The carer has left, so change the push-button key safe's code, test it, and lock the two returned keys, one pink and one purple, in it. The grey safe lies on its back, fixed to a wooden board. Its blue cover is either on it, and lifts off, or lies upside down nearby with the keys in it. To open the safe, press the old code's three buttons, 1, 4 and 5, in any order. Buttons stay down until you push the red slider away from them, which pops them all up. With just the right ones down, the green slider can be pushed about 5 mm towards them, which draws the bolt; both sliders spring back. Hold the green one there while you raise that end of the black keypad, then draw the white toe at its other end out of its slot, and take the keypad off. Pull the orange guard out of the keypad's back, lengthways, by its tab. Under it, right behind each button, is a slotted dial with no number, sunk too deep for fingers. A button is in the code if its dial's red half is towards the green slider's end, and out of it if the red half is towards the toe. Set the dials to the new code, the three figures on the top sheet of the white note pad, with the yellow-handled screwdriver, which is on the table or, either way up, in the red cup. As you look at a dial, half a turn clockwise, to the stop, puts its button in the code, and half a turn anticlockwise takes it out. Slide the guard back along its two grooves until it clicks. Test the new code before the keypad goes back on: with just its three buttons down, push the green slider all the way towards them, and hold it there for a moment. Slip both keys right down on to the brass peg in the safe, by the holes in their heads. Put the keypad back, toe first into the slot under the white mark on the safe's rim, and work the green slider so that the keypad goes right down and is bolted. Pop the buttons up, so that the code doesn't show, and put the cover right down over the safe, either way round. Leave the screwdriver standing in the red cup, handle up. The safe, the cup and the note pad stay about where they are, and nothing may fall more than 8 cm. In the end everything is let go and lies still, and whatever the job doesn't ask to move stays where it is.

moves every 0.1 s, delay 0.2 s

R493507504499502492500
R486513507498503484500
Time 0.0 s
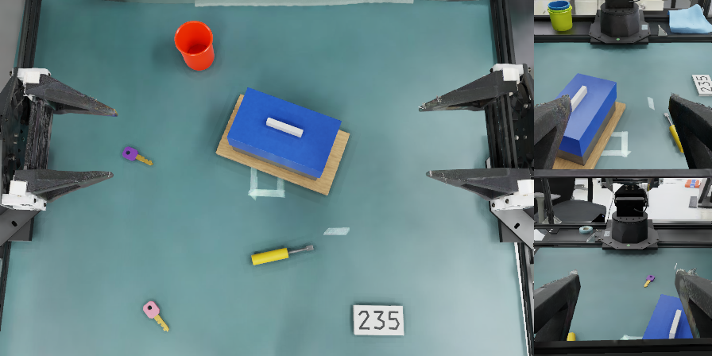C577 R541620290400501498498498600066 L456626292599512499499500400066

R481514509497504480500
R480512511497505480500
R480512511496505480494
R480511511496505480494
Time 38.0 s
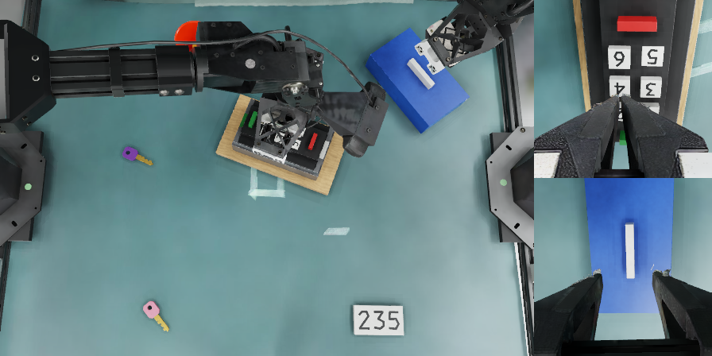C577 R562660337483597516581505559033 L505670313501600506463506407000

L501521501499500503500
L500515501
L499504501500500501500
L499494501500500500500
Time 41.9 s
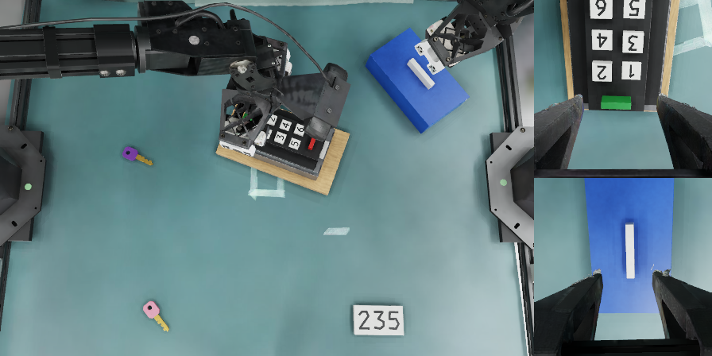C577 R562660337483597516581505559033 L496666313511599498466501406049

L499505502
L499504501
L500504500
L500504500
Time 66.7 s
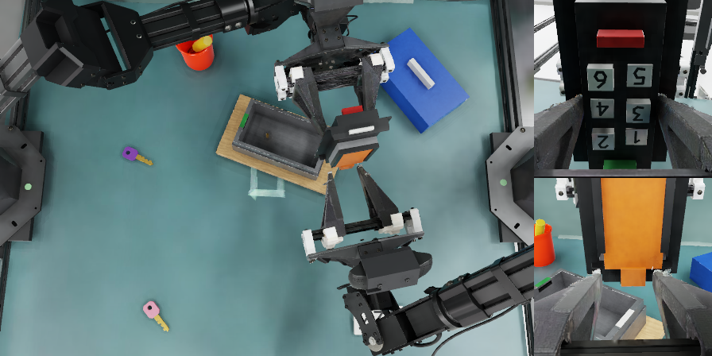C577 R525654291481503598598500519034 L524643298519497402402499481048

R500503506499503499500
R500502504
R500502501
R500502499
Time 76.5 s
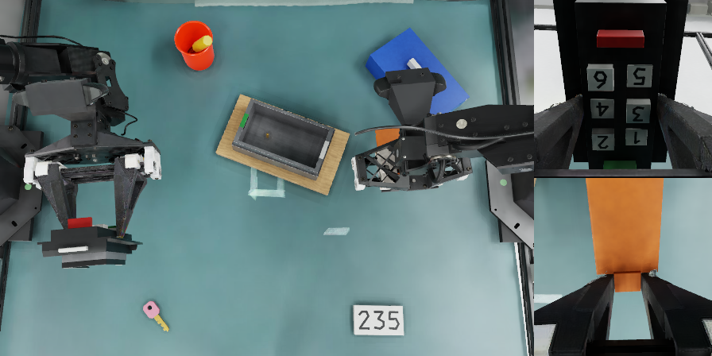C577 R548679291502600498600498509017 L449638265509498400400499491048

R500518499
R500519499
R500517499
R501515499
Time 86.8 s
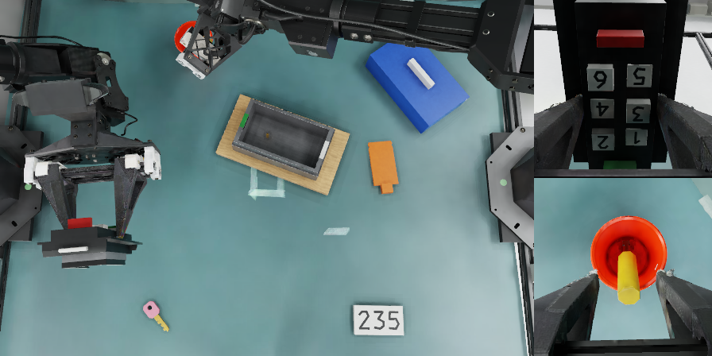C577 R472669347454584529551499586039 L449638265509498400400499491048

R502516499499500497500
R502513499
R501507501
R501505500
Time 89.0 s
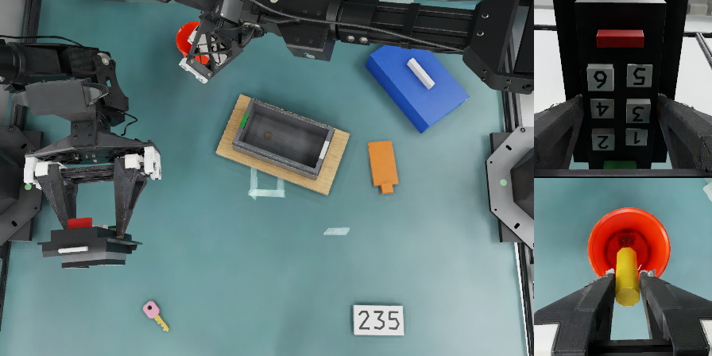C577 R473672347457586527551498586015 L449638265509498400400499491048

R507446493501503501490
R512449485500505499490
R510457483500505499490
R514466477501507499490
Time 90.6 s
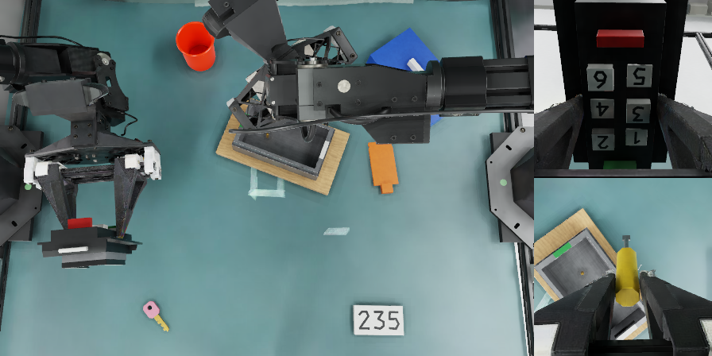C577 R504645318490587548582479554015 L449638265509498400400499491048

R515495477510504499490
R518496475513506500490
R519496469514505500490
R519496465516503502490
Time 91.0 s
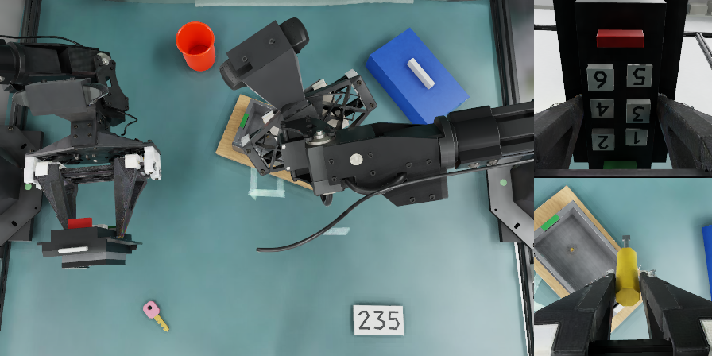C577 R511645307497580560586471543015 L449638265509498400400499491048

R520496466518504503490
R516497473515503502490
R516498472517501503490
R518501471520501504490
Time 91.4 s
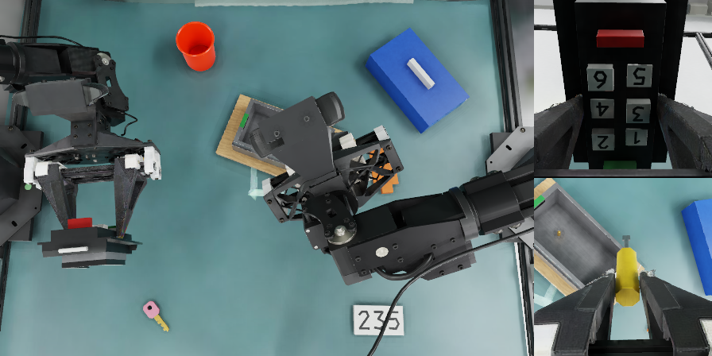C577 R517644296497571571588468535015 L449638265509498400400499491048

R513501477516500503490
R511501479514499503490 L513501507500499500490
R511501483514500504490 L527502514
R512501481516499505490 L536501519500498500490
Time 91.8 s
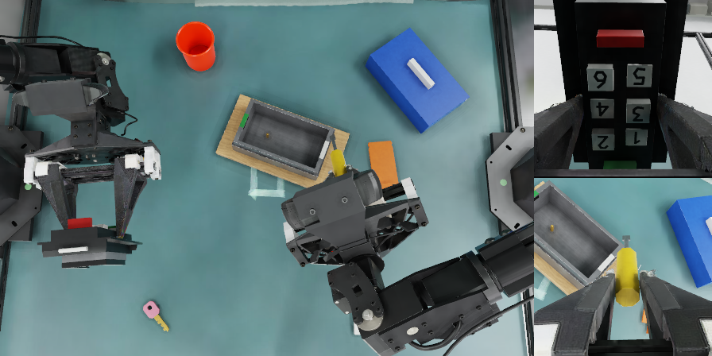C577 R522643286494557582590468528015 L450638265509498400400499491048

R508501484512499503490 L526500514
R507501485511498504490 L527499515
R509501485513498506490 L532500518500498500490
R511500481515497507490 L538500522500497500490
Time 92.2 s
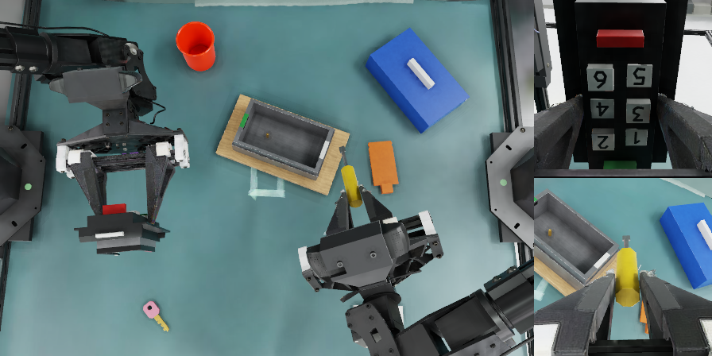C577 R526643281491546588592470525015 L459639269510498400400499491048

R508500485511498504490 L527499517500497500490
R507500486511498505490 L528498517500497499490
R508501486512498507490 L533498519500497499490
R510501481514496508490 L538499522500497499490
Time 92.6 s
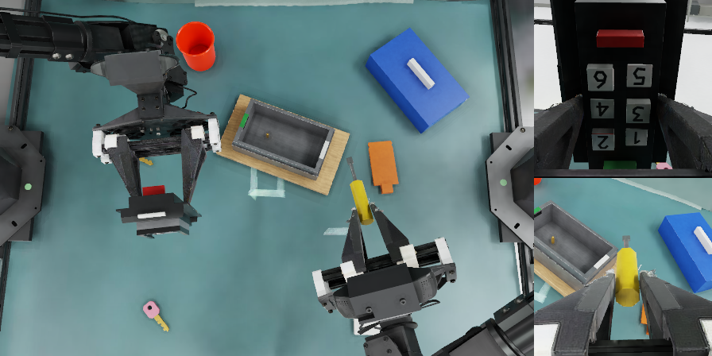C577 R529643276486536592593474524015 L469640274511498401401498489048

R507500485511497505490 L527497517
R507500486511496505490 L527497518500497499490
R508500486512496507490 L532497520500497499490
R510500482513495509490 L538497523500497499490
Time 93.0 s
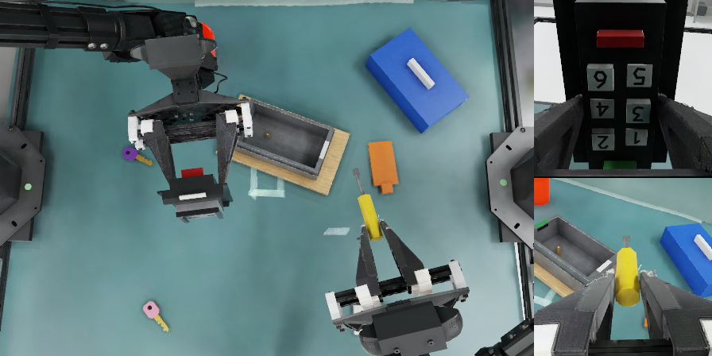C577 R531643271481524595595479525015 L480641280513497401401498487048

R508500486510496507490 L527496517501497498490
R504500489509498507490 L527495517501497498490
R503500492510499508490 L532495519501497498490
R503499490511499510490 L538495523500497499490
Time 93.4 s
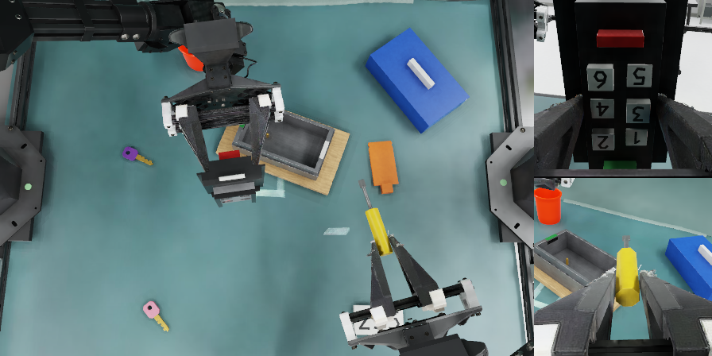C577 R534643266475514596595484527015 L489642285515497401401497485048

R502499491509499507490 L527494517500497498490
R496499497507502509490 L527494517501497498490
R490499503507505512490 L533492517501497498490
R488499505506507512490 L534492517501497498490
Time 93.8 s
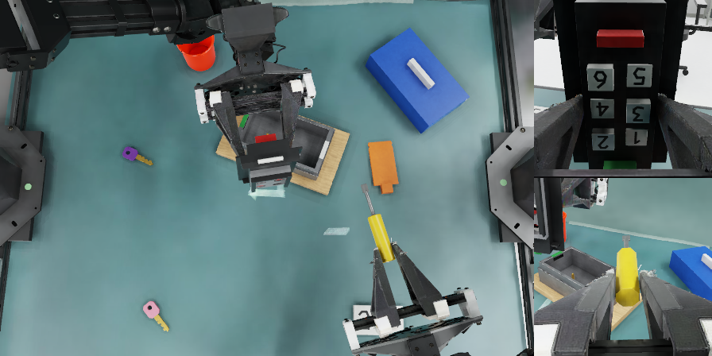C577 R534643264474503597596492526015 L500643290517497401401497483048

R491498505505505508490 L534491514501498497490
R496499501503502504490 L532491511501498497490
R499499498502500502490 L529490508501499497490
R500499498 L519488505500499497490
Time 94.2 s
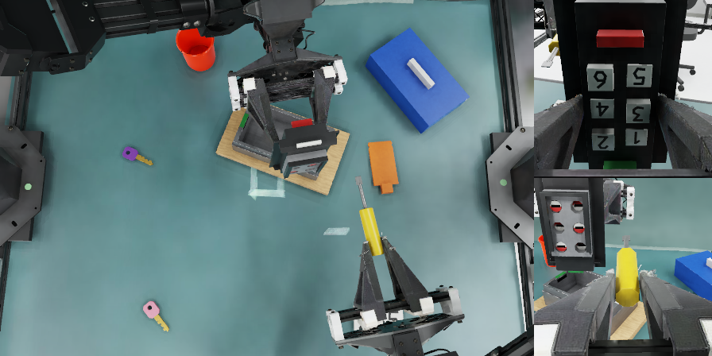C577 R531643266480497598598500520015 L510644295518497402402496482048

R499499497 L516487502500499496490
R500499498 L515486501501499497490
R500499497 L515487501501499497490
L513487501501499497490
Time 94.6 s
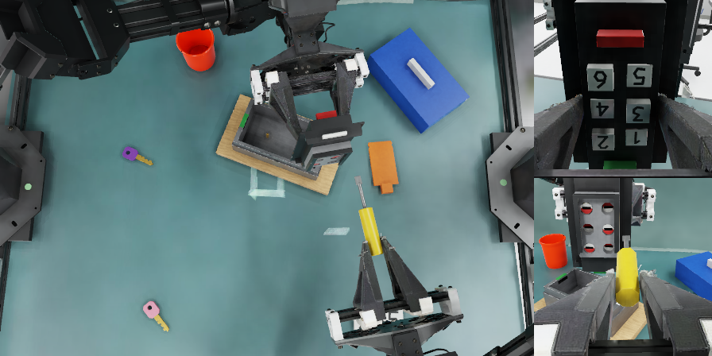C577 R531643266480497598598500520015 L517644297519497402402496481048

L512486501501499497490
L511486502501499497490
L511486501501499496490
L511486500501499496490
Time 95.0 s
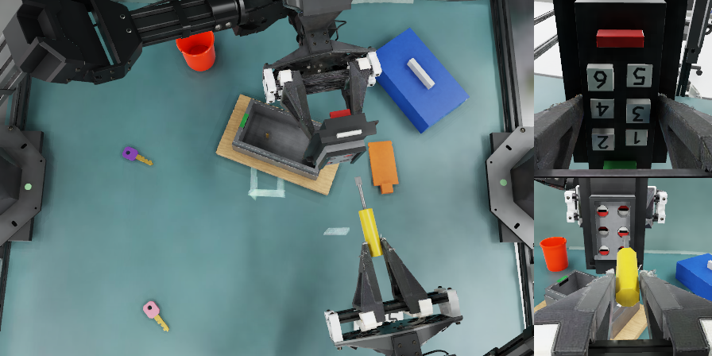C577 R531643266480496598598501520015 L521645298519497402402496481048

L508485500500499497490
L505485500
L503484500500500497490
L502484499501499497490
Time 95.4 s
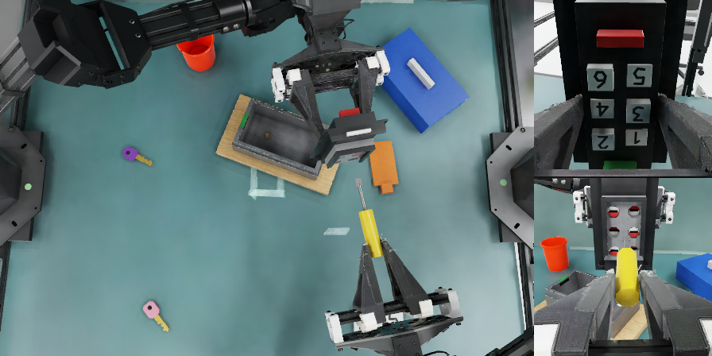C577 R531643266480496598598501520015 L524645298519497402402496481048

L501484499501499497490
L501484499501499497490
L500486499
L500485499501500497490
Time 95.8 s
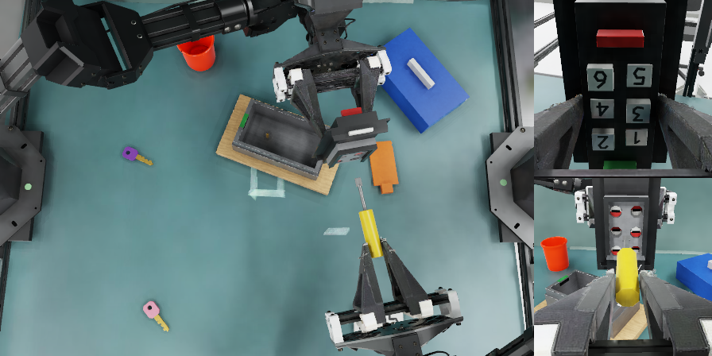C577 R531643266480496598598501520015 L524645298520497402402496481048

L500487500
L500490500
L500495500
L500497500
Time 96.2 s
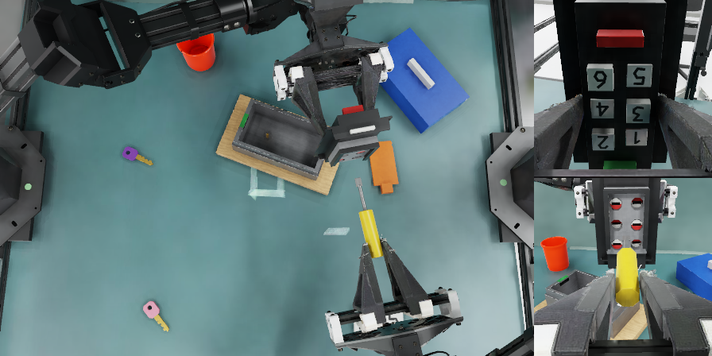C577 R531643266480496598598501520015 L524642298520497402402498480048

hold
hold
hold
hold
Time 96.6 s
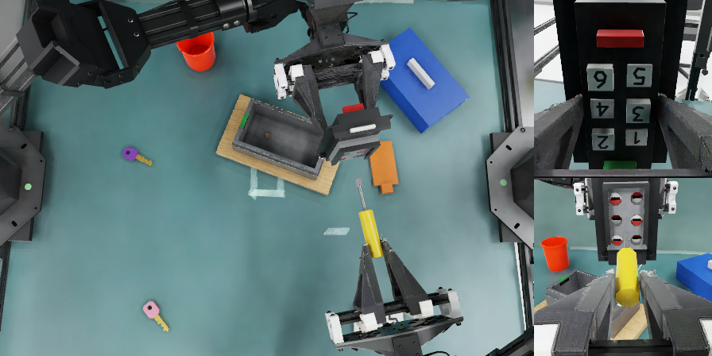C577 R531643266480496598598501520015 L524641298520497402402498480048

hold
R500502503501501493490 L500500499501500493490
R500503505502501485490 L500501499502500485490
R500504506503500480490 L500500499503500480490
R501504508503501479490 L500501500504500480490
R501503509503501480490 L500501500504500480490
R501502510502501480490 L500502501503500480490
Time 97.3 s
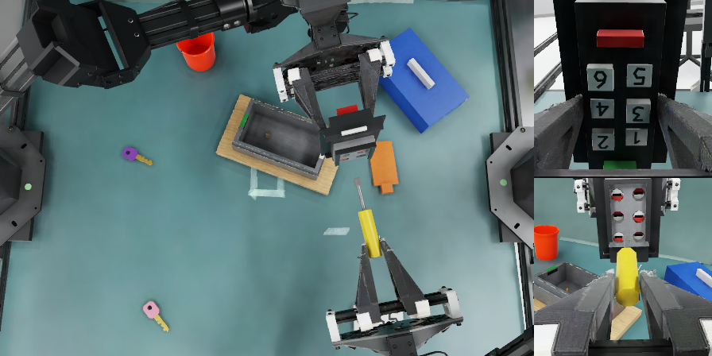C577 R531644266479496598596483520015 L525641298519497402403517481048

R502502511502501480490 L500503501503500480490
R502501511502501480490 L501503501503500480490
R502501510502501480490 L501504501503500481490
R502501510502501480490 L501506501503500481490
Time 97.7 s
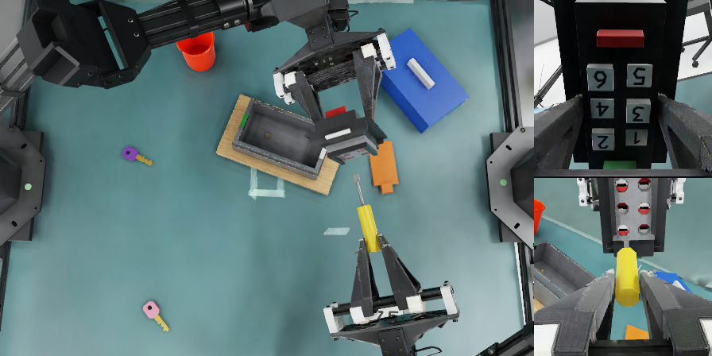C577 R531645268478497598589457519015 L525639298518497402411543482048

R501500509501501488490 L501508501502500489490
R501498506500501495490 L501510501500500497490
R501498505 L501510501
R501497504 L501511501
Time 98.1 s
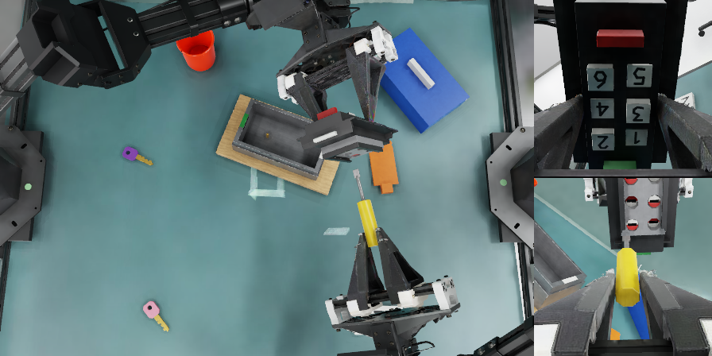C577 R531646269478498598578440517015 L525638298518498402422561485048

R501497504 L501511501
R501497504 L501511501
R502498504 L501510501
R501499503 L501509501
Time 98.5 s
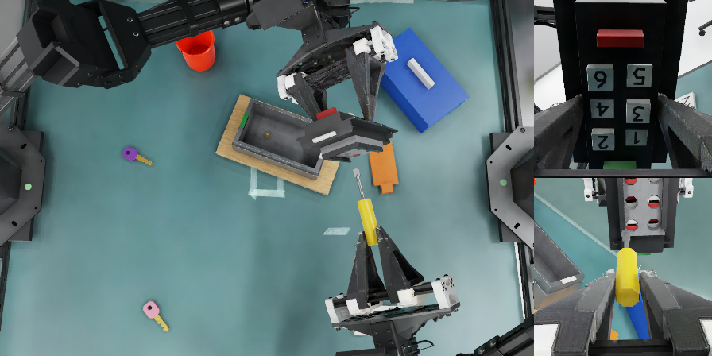C577 R531646270478499598578440517015 L525638298518498402423562485048

L501507501
L501504500
L501501500
hold
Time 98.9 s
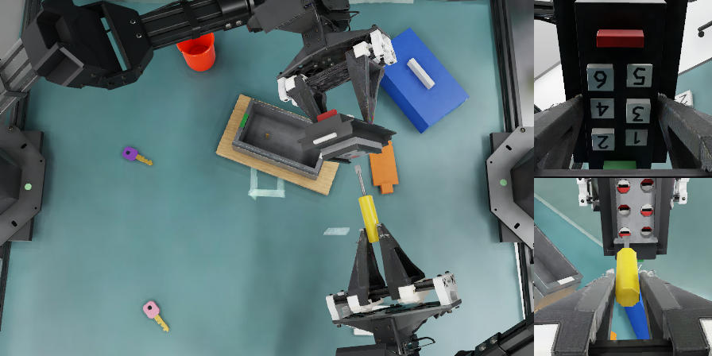C577 R531646271479499598578440516015 L525640298518497402422560484048

hold
R499501502
R498502505499501500490
R498501504
R497501505499502500490
R497502506
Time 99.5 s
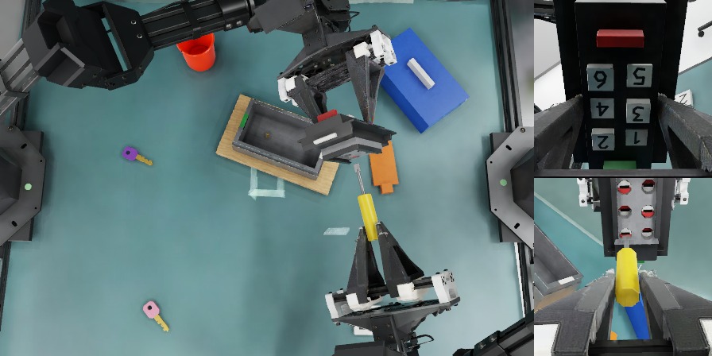C577 R531646272479500598578439516015 L525640298518497402422560484048

R498502504
R498501502
hold
hold
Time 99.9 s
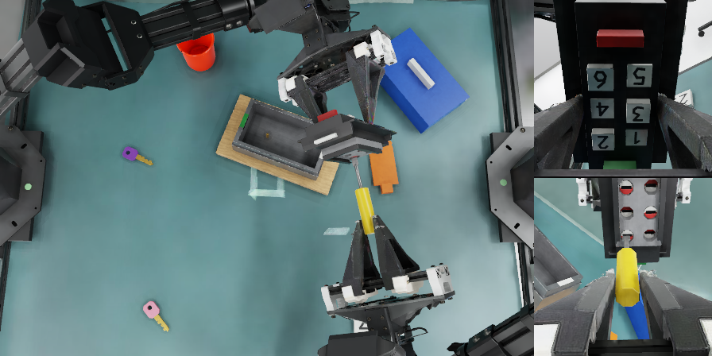C577 R530646273481501598578439516015 L525640298518497402422560484048

hold
R499500502500501500490
R499500505500502500490
R498500507500503500490
R498500509500504500490
R499500505
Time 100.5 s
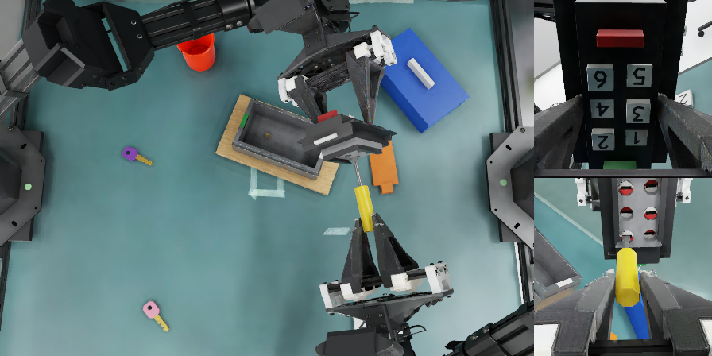C577 R530646275482501598578439514015 L525640298518497402422560484048

R499501502
R499501501
hold
hold
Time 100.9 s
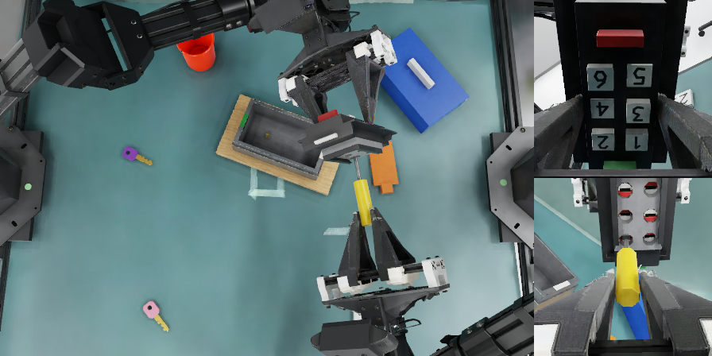C577 R530646276484501599578439513015 L525640298518497402422560484048

R499501501503501481490
R499501501506500461490
R499501501507500451490
R499502501507500450490
R499502501508500450490
R499502501508500449490
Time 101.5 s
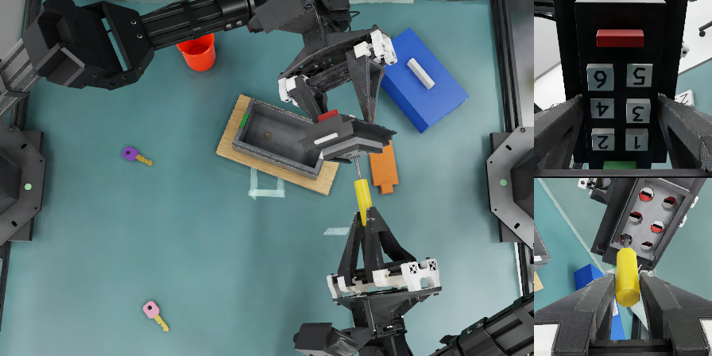C577 R530646276483501599533406506015 L525640298518497402422561484048

R500502501508500449490
R499503501508500450490
R499503501508499450490
R499503501508499449490
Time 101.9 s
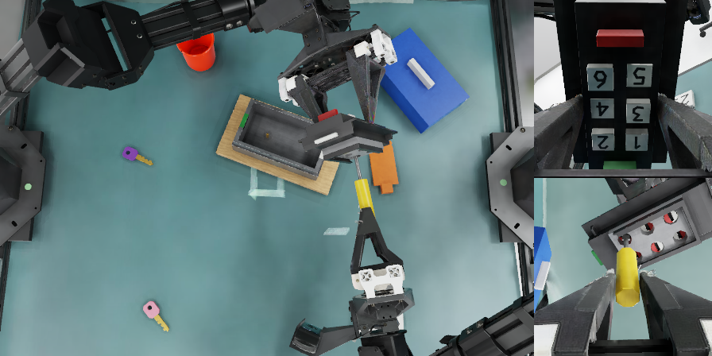C577 R530646276483502599475403497015 L525640298518497402422561484048

R500503501508500448490
R500502501508500449490
R500502501508500449490
R500502501508499449490
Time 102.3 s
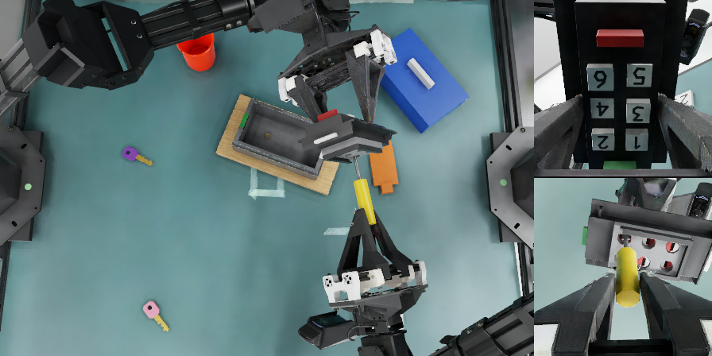C577 R530646276483503599416448487015 L525640298518497402422561484048

R501503501508499448490
R501502501508499448490
R501502501508499448490
R501501501509499448490
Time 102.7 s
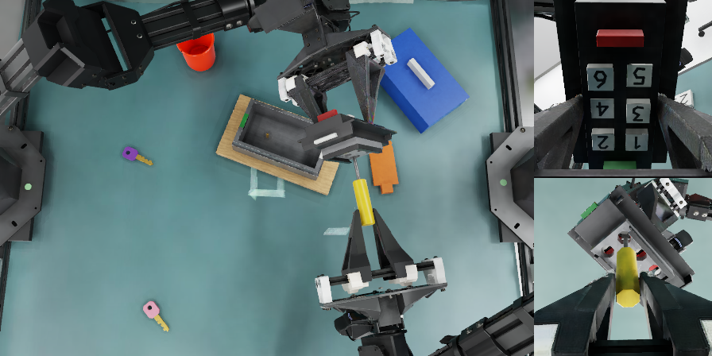C577 R530646276484503599401504483015 L525640298518497402422561484048

R501501501509499448490
R501500501509499448490
R501501501506499467490
R501501501503500486490
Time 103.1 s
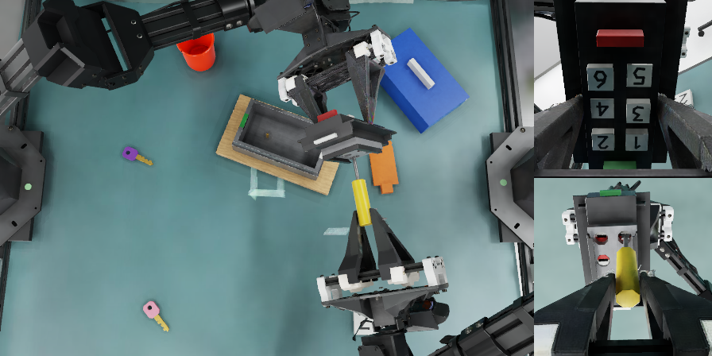C577 R530647276484504599432572486015 L525640298518497402422561484048

R501501501502500495490
R501501501502500496490
R501501501501500503490
R501501501500500510490
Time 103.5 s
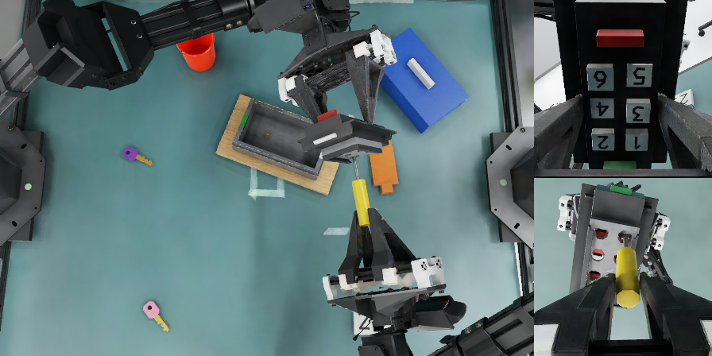C577 R530647276485504599438577488015 L525640298518497402422561484048

R501502501499500515490
R501502501498500517490
R502501494499498511490
R503501487500496504490
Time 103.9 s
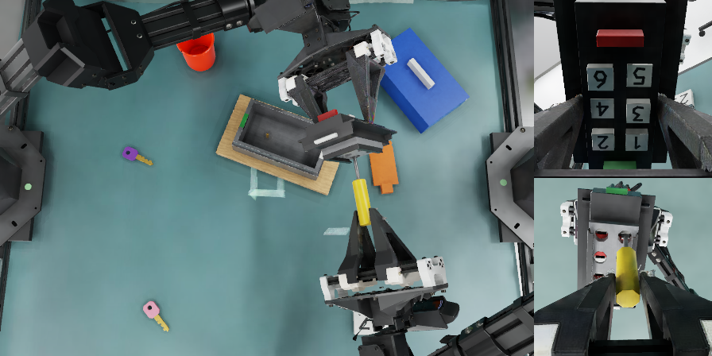C577 R530646276485503599428568486015 L525640298518497402422561484048

R504501482501493500490
R505501479501492500490
R504501483501494500490 L499501503
R506500493502497501490 L499500504
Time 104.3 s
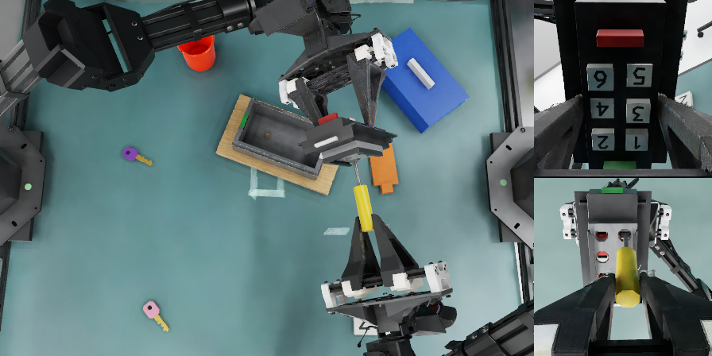C577 R530646273481503598424563483015 L525640297517497402422560485048

R508498499502499502490 L499501503
R509497501503499502490 L500500503
R507497500 L500500503
R507496499 L499499503
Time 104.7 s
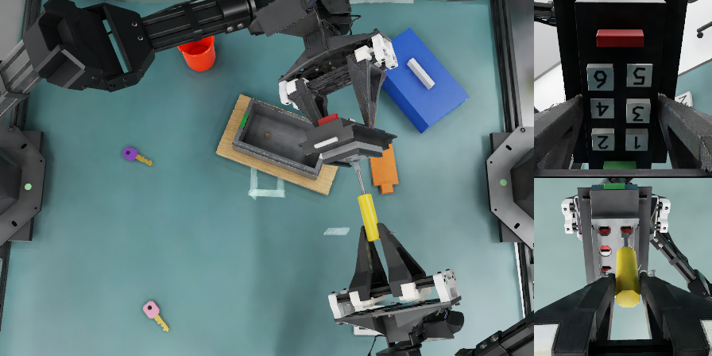C577 R532646272479501598423562483015 L525640297517497402422560485048

R507496500501498502490 L500500503
R508496500502498502490 L500500503
R508495500502498502490
R506496499
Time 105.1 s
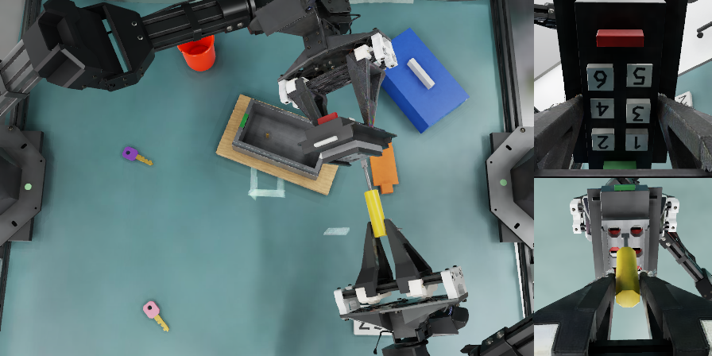C577 R534645273479499598422561484015 L525640297517497402422560484048

R504498498
R502500497
R502499497
R502500497
